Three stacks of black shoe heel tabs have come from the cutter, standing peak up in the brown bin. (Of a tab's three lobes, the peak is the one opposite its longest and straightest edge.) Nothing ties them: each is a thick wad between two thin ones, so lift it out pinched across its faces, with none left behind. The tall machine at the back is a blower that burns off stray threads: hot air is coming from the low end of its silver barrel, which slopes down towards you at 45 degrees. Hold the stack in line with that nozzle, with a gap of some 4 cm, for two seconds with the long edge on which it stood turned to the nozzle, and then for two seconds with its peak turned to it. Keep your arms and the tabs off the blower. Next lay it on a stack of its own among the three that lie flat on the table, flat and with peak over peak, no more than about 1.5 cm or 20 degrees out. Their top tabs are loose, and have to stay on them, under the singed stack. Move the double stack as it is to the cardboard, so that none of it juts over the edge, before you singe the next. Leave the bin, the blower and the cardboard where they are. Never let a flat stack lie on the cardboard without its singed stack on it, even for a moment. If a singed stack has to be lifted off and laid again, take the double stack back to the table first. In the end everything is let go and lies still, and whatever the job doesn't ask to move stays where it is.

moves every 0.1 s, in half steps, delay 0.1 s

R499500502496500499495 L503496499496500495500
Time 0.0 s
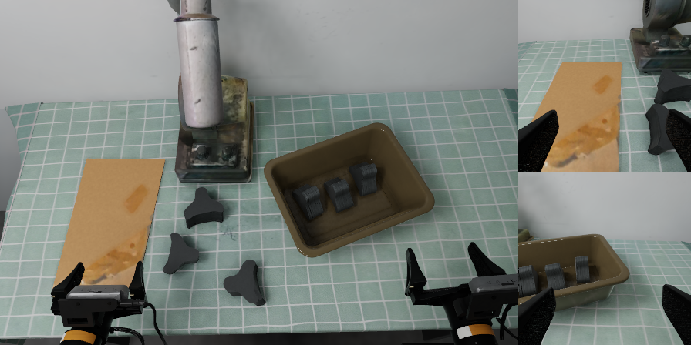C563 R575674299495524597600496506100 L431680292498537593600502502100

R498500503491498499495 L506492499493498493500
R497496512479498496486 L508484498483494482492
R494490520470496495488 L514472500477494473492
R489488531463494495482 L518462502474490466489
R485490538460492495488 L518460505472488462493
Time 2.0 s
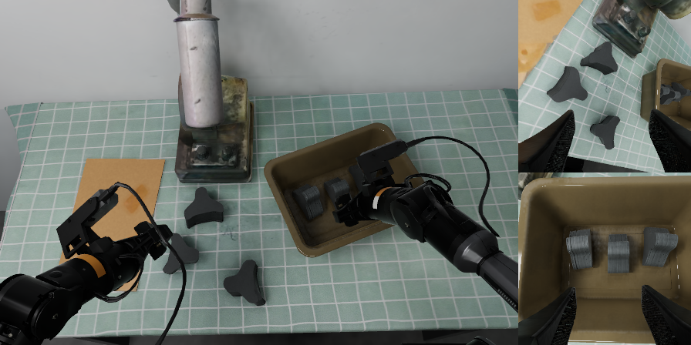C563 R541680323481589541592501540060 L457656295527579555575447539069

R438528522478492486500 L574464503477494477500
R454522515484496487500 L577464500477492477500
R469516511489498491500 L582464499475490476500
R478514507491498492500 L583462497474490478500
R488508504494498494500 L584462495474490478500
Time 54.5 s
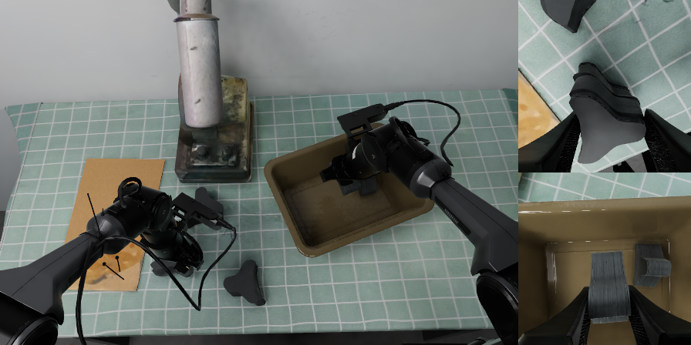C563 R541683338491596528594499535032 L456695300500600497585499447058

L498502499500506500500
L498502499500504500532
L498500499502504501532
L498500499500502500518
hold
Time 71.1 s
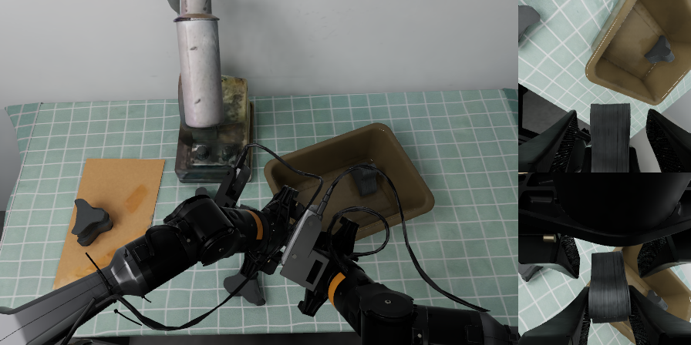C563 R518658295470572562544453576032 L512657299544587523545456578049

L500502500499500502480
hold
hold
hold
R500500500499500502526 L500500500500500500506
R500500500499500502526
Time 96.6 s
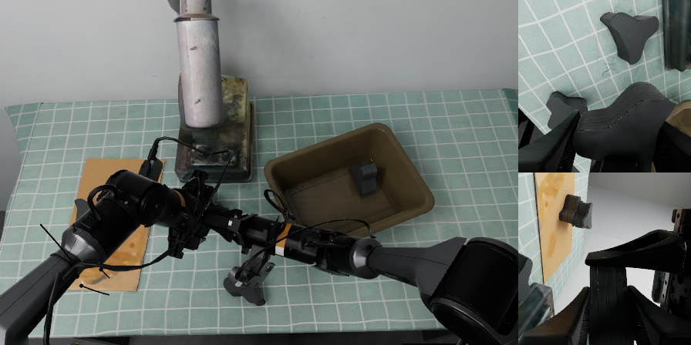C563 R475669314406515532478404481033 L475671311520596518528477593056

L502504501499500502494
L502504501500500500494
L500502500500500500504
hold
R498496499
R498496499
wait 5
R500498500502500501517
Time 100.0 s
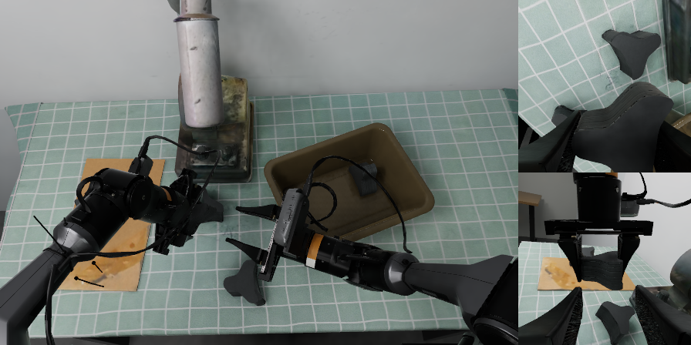C563 R487668308408514537533480592048 L470675311519597514536479591056

R539528532479524484500 L533518450497548515500
R552534541478530479500 L531522449497548515500
R560538547477534477500 L530524448497550515500
R567538551475536476506 L528526449496550517500
R570536551475538476506 L528528449496550517500
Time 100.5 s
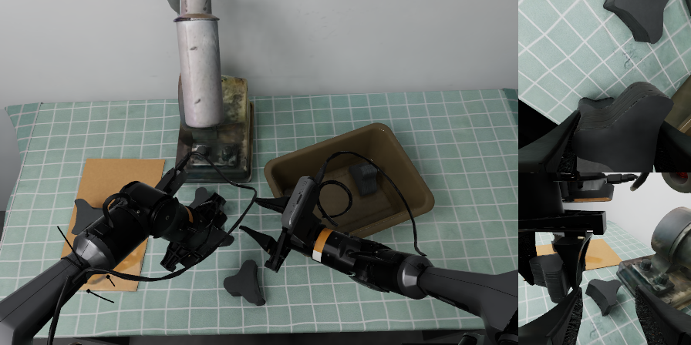C563 R496672315419531550549488586051 L477678301516598508565483574056

R571530549475536476505 L528528449496550517500
R571524549475536479500 L526528450496550517500
R572520547475536479500 L526528450496550517500
R575520547473536480500 L524528449496550517500
R577518543473534480500 L524528449496550517500
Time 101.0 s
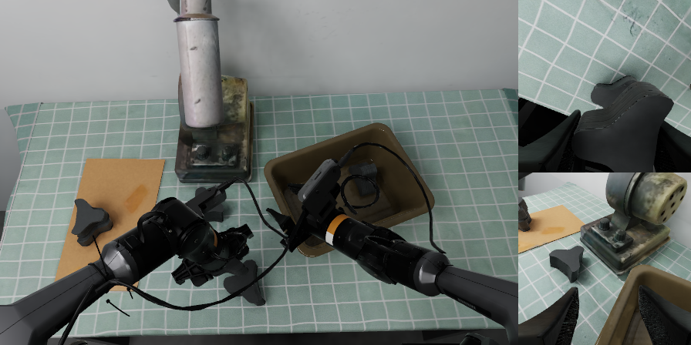C563 R509677323438550560567493574055 L483682292510599503585490551056

R578516542473532480500 L524528449496550517500
R577516539471532479500 L522526452497548515500
R580514538470532480500 L522524455499546516500
R582514535467530481500 L517518466500536512500
R583518533467528481500 L514512475501528510500
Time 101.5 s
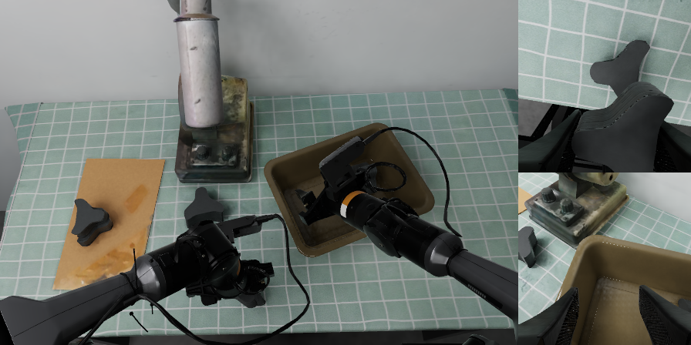C563 R526679332463571560583497555055 L488687281501600499598499518056

R586524530464526481500 L508506488501516506500
R586528530463524480500 L505504496499510504500
R562524519474516485500 L503502499501506503500
R561526516474514488500
R563528517474516488500
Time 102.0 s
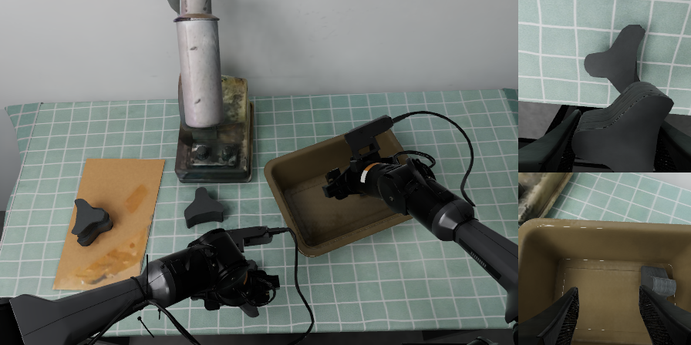C563 R541681338479585549591498541055 L489688279500600499599500512056

R558524517476514489500
R553524513477512492500
R547522512478510493500
R542522509481508492500
R536520507483506493500
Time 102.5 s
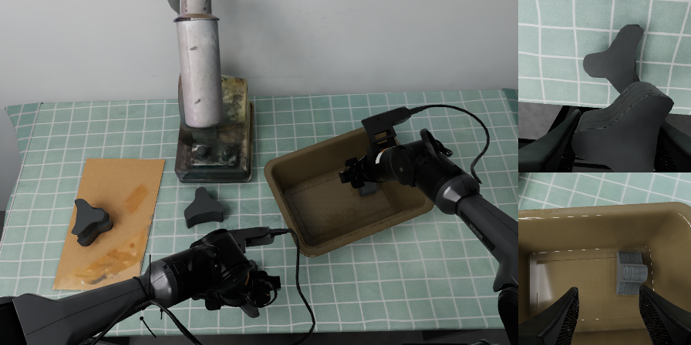C563 R551684341488592538595499532055 L489688279499600499599501511056

R530518505487504494500
R524516504489502495500
R522514503491502496500
R522514503491502496500
R522514503491504496500
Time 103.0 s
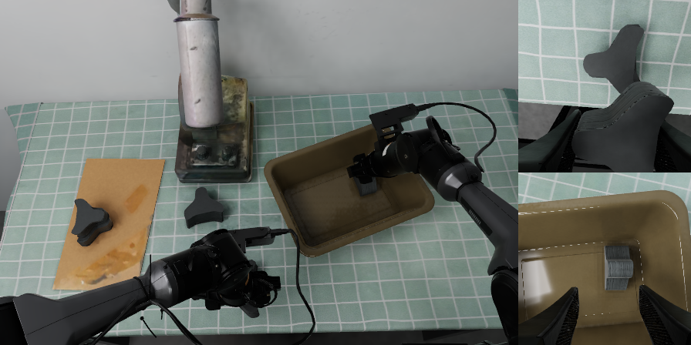C563 R555685342491594533596499529055 L489688279499600499599501511056

R522516503491504496500
R516514501492502497500
R512512500494500498500
R508510498
R506508499
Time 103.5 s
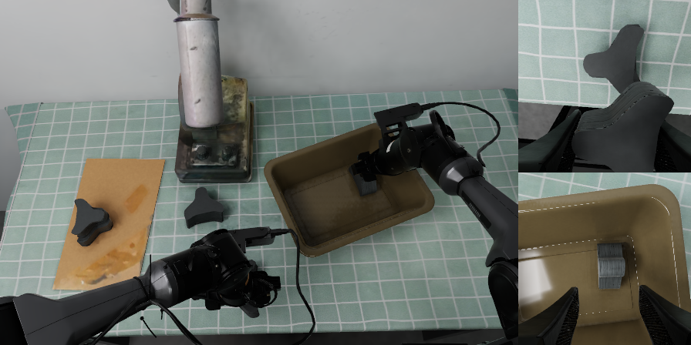C563 R557686343492595531596500527055 L489688279499600499599501511056

R506508499
R506508499
R504506498
R504504498
hold
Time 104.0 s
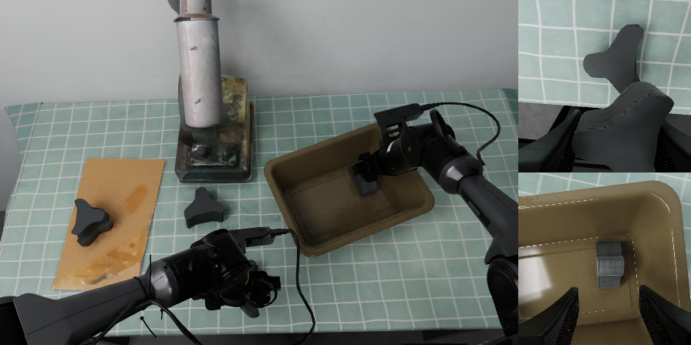C563 R557687343492595529596499527055 L489688279499600499599501511056

hold
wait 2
R501508503 L499504509500498500500
R499516504 L498510518499496502500
R500536512499500497500 L495522533501492503500
R498552521 L494532546502490501500
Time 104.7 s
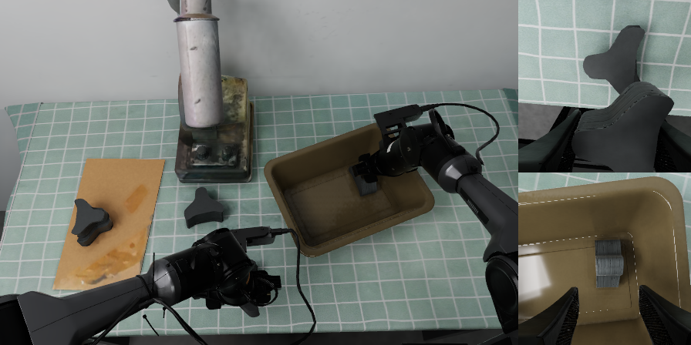C563 R558689343493596528596499527055 L489689281497600498599503512056

R498564525 L494542546503492499500
R496568524 L498546544502494497500
R497560519 L497542529
R497550515 L495538518
R496532509 L495528508
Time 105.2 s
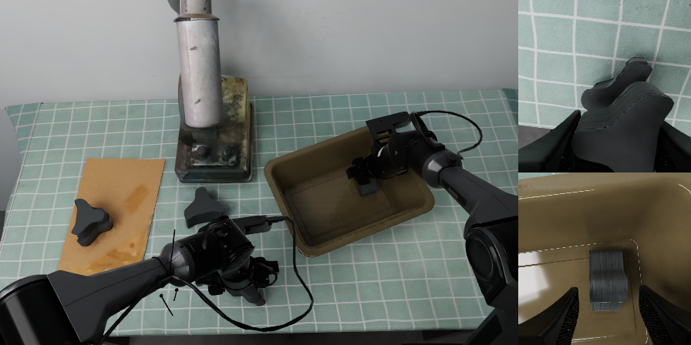C563 R557702348493596528596499527055 L488697288497600499599503515056

R497520505 L497520505
R496510502 L496512502
R497506501 L496508502
R497504498503498499472 L496506502500498500537
R497504498503498499472 L496504502500498500537
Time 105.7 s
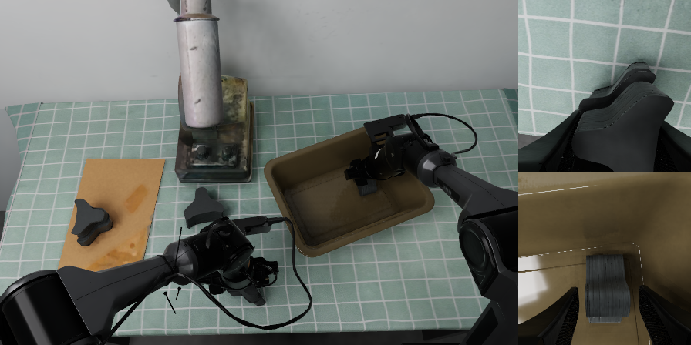C563 R557704348493596528596499527044 L488699288497600499599503515068

R497504498501498498484 L494504501500498500524
R497502498500498500494 L497504501
R498502499500498500495 L497504501
hold
R498502499500498500506
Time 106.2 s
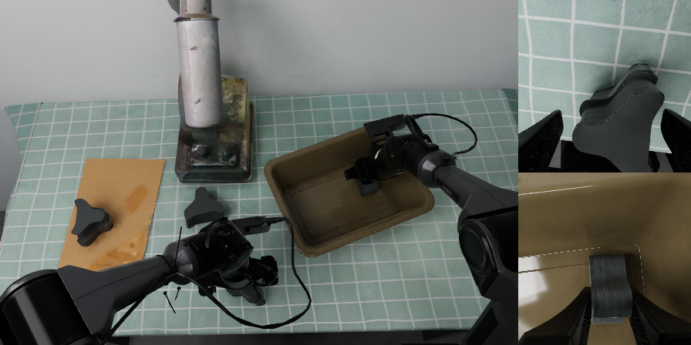C563 R557704348493596529596499527032 L488699288497600499599503515091

L498506499499500497500
L500512500500502493500
L502524501502504487500
L503534502503506481500
L506530502505506482500
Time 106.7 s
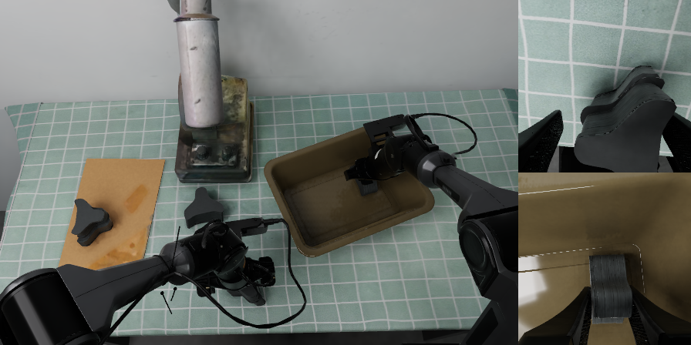C563 R557704348493596529596498528032 L487702288501600499599499514091

L506524502503504485500
L506512502501502491500
L503506502
L504502501501500498462
L503500499501500498462
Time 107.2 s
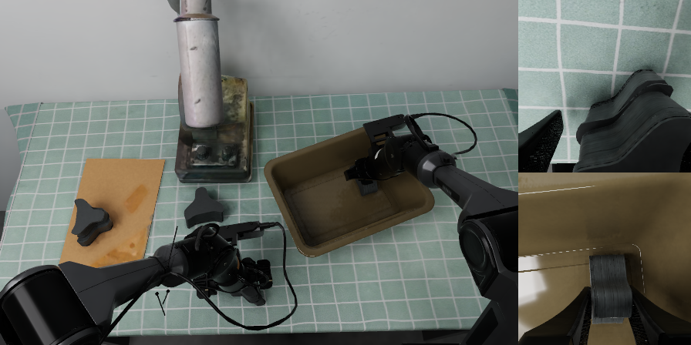C563 R557704349493595529596498528032 L487706288509600501599491512077

L503500499501500498477
L499500497500502500493
L499500497500500500494
L499500497500500500494
R501492498 L499496497500500500504
R501484498 L499494497
R499454497 L500478500
R499428497 L498466499
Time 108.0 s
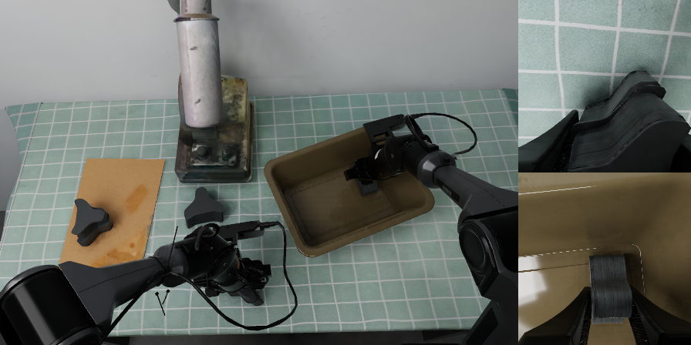C563 R557704348493596528596498528032 L488706289509600501599491512060

R498428503 L500466500
R497408508 L505450503
R498390511506502502500 L509434508
R499396509 L509436508
R500412507 L506446509
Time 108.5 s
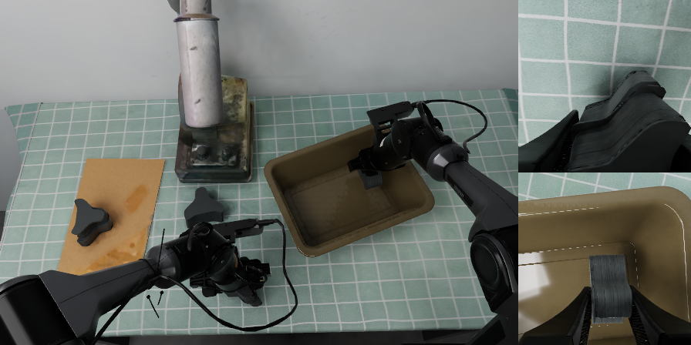C563 R557689348493596527596499529032 L487699288509600500599491513060

R502444504 L504464508
R503464502 L506474509
R504472505 L506480509
R503474507 L506482509
R503474507506502499500 L506482509
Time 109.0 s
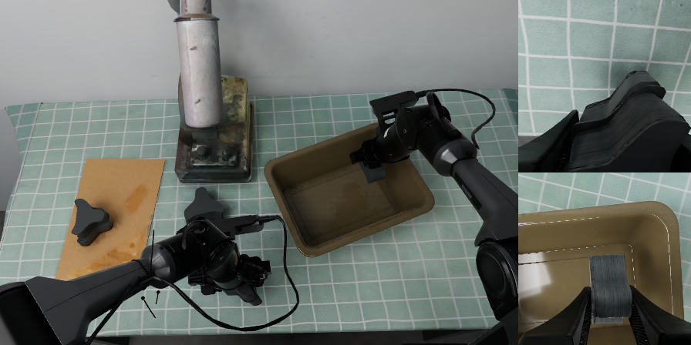C563 R556685347493596526596500529032 L487696287508600499599492513060

R503474509506502499500 L506482509
R503478507 L507486507
R501488503 L504492505
R500494500
hold
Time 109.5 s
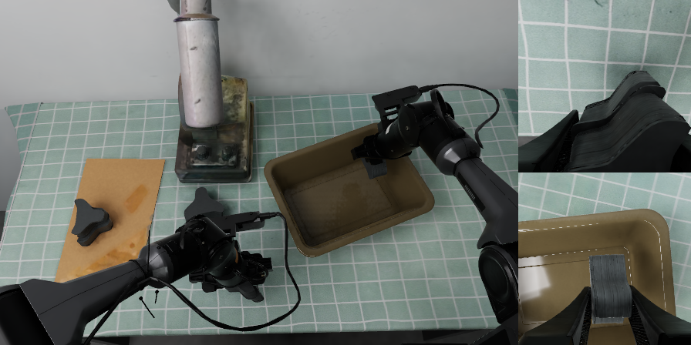C563 R557682348493596528596498528032 L488694289509600501599491512060

hold
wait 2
R491494492503496499500 L484502502497498501500
R482488483505492496500 L470502506
R469478468509486494500 L442504512494494501500
R458476455510480492500 L421508511493492503500
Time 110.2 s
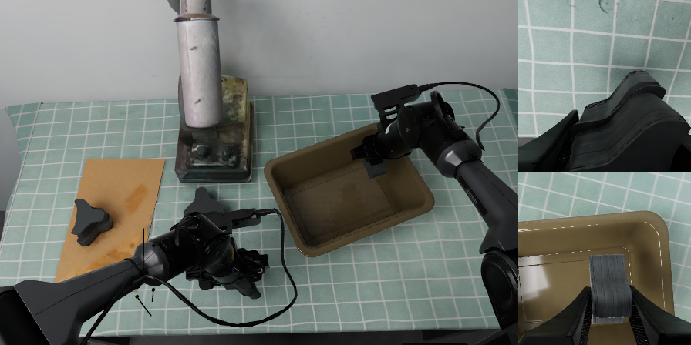C563 R555679346494595531595496532032 L484693291510600502599490514060

R454476453511480490500 L416508507491490503500
R455476452513478492500 L415508506491490503500
R455476449513478492500 L415508506492490502500
R455476449514476490500 L413510505493490500500
R466486464512484493500 L437508502493492500500
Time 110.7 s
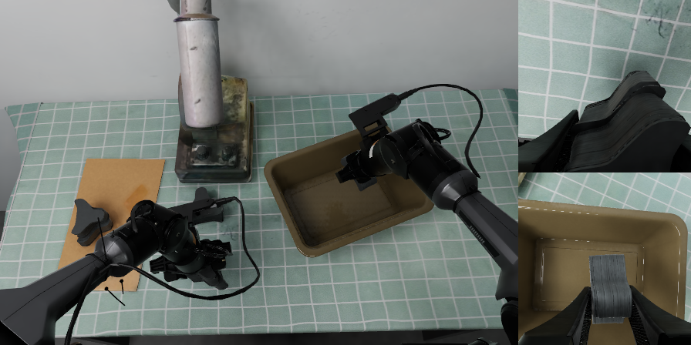C563 R545672336494592538588487546032 L467694294508600499597493523060

R469488463511482495500 L438508500496492499500
R465486455512480493500 L430508502496490499500
R460482448514476493500 L417508503496490499500
R469488460511484495500 L439508498496494499500
R470490461511484495500 L439508498497492498500
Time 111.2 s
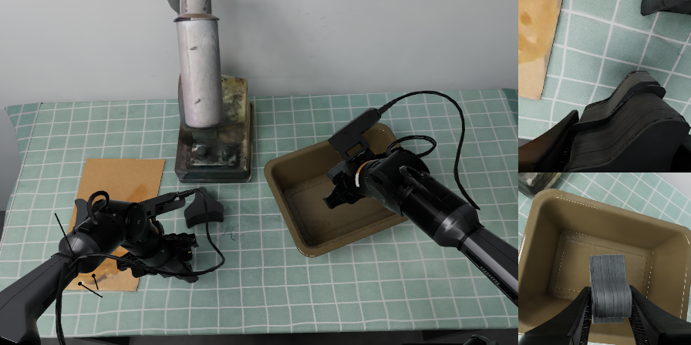C563 R538668327492589545580478556032 L452694297508600498595493531060

R466490456512480496500 L432508498497490498500
R463488447513476494500 L419508499497488498500
R473492461509482497500 L440506497497492498500
R473492461511482498500 L440506497499494497500
R470494454512480496500 L433508497499492497500
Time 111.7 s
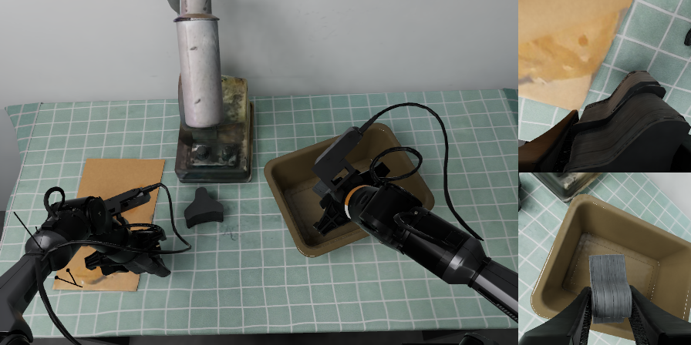C563 R532664319488585551571472564032 L439694299509600500592492537060

R464492445515478495500 L422508499499490497500
R473494461511484495500 L443508496499492497500
R474494456512482496500 L443512496499492497500
R470492447513478494500 L436518499501492496500
R470494444513476494500 L437518502502492497500
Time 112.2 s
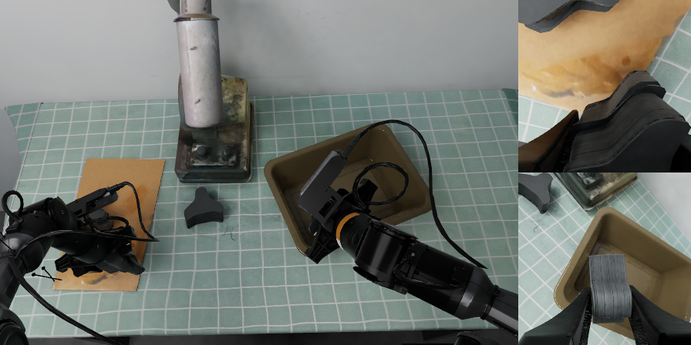C563 R525661309480580557560464571032 L424695299509600502589491544060

R474494449513478494500 L455526504502494497500
R479496455512482496500 L472530506
R482496462511486498500 L484532506
R486500470509488497500 L489530502
R491502477508490496500 L494528498
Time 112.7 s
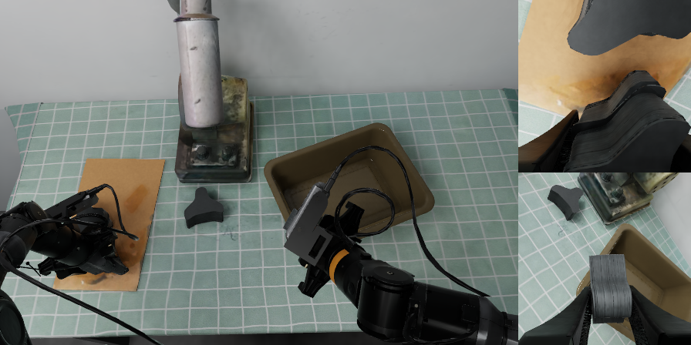C563 R519658300473575561550457575032 L417699300510599504588489546060

R495504482505492496500 L498528496
R495504485505494496500 L502530494
R497504486505494496500 L504530493
R497504486505496496500 L504530493
R499506490503496495500 L504528493
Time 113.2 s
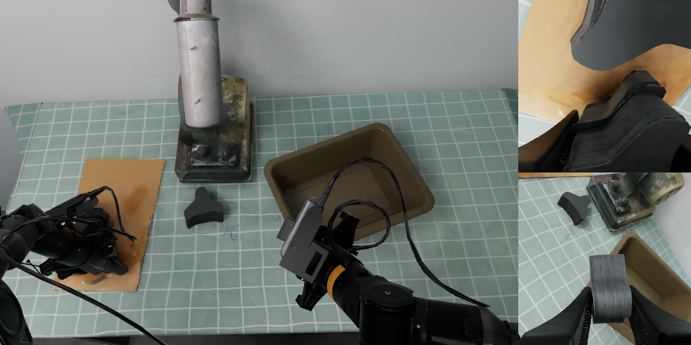C563 R518657296470573562546454576032 L416702300510599504588489546060

R502508494 L504524493
R504508498 L504522493
R503508499 L505518492
R504508501 L505516492
R503508499 L505514492499498497534
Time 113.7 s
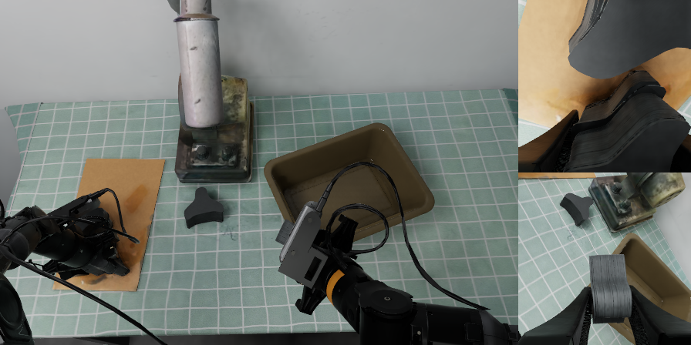C563 R517657296469572562545454576032 L416704300510599505588489546060

R503508499 L505512492498498499534
R503506499 L505512492497498498522
R502504501 L505512492
L504510493
L503508495
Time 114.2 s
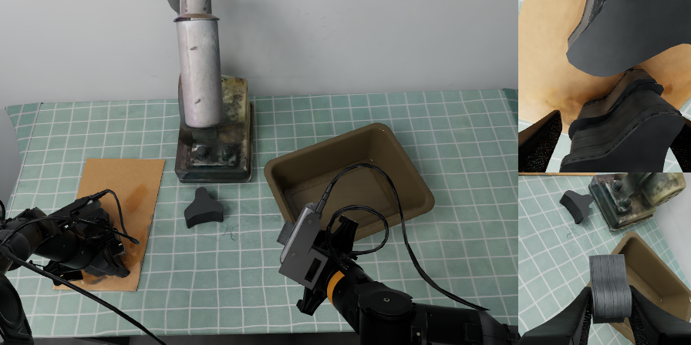C563 R518658296470572562545453576032 L417705299510599504588489546093

L502504497
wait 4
L499492502
L499482502503500499500
L499464502
L498444503
L498426503
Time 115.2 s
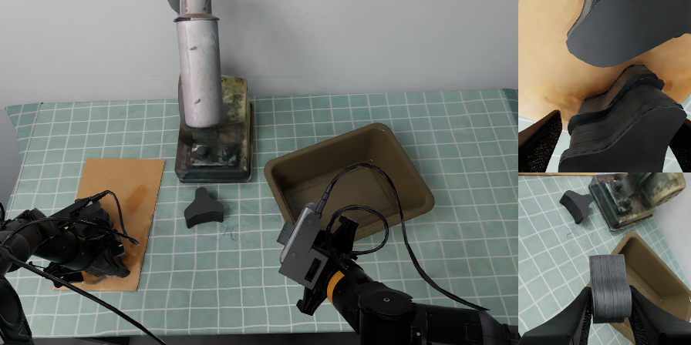C563 R518658296470572562545453576032 L417702299512599504588488546093

L496416502
L507412500502498501500
L519412500502496501500
L553418503504490498493
L582422506505486496493
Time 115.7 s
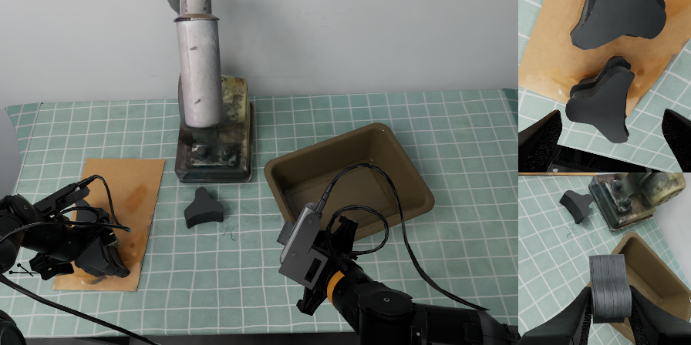C563 R518658296470573562545453576032 L420687300512599506586486549091

L590434504504484493489
L589442503505484492493
L586448504505484492500
L560460503506488494500
L559460501504490493492
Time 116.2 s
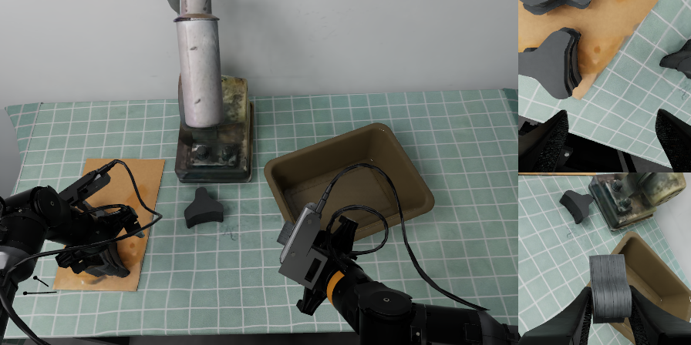C563 R518658296470573562545453576032 L438677301515598510580482558081

L567456501505490492492
L579450499507488490500
L558460500505490492500
L559458498505490492494
L565454495505490489494
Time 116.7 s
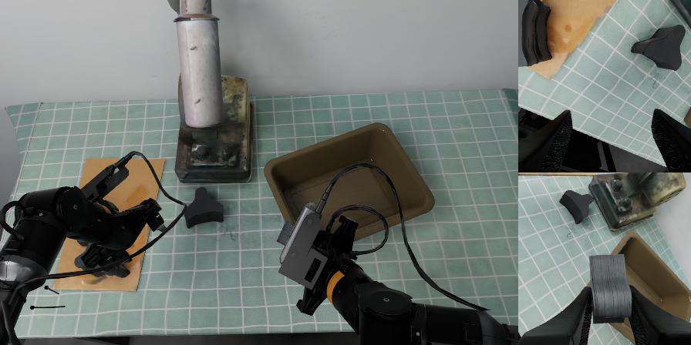C563 R518658296470573562545453576032 L450671301519597513575477562071

L577448496506488487500
L555458496504490491500
L557456494504490491500
L565452492503490488500
L575446492504490486500
